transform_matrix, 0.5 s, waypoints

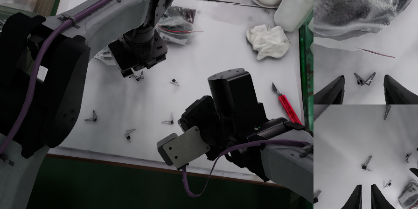R 262 -86 57, 41 41 -81, 62 53 58, 10. L 400 9 34, 4 2 -100, 46 -89 0, 44. Camera 7 3 720, 41 -5 -91, -2 -100 4
right matrix: -0.667 0.620 0.412 0.262 0.744 0.526 0.413 -0.086 0.040 0.582 -0.812 0.057; gripper: 0.010
left matrix: 0.887 0.461 0.036 0.400 0.461 -0.887 0.022 0.009 0.042 -0.003 -0.999 0.034; gripper: 0.044

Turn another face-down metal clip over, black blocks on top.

right matrix: -0.683 0.547 0.484 0.286 0.730 0.494 0.472 -0.074 0.019 0.676 -0.737 0.112
left matrix: 0.883 0.469 0.026 0.399 0.469 -0.883 0.022 0.013 0.033 -0.007 -0.999 0.023
